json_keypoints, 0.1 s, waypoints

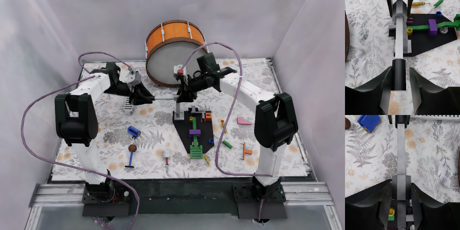R 379 11 158, 2 86 -51, 100 -3 0, 28. L 378 136 154, -1 -97 -25, -100 1 1, 27. Camera -126 23 853, 51 2 -86, 0 -100 -2
{"right": {"points": [376.0, -92.1, 219.5, 354.6, 11.9, 158.6, 402.8, 10.5, 158.4]}, "left": {"points": [378.9, 251.8, 184.7, 354.2, 136.0, 154.3, 401.0, 135.6, 154.0]}}

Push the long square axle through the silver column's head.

{"right": {"points": [375.4, -92.7, 219.7, 368.0, 10.7, 158.5, 388.0, 10.2, 158.4]}, "left": {"points": [380.1, 257.5, 183.1, 356.0, 141.6, 152.7, 402.8, 141.3, 152.6]}}
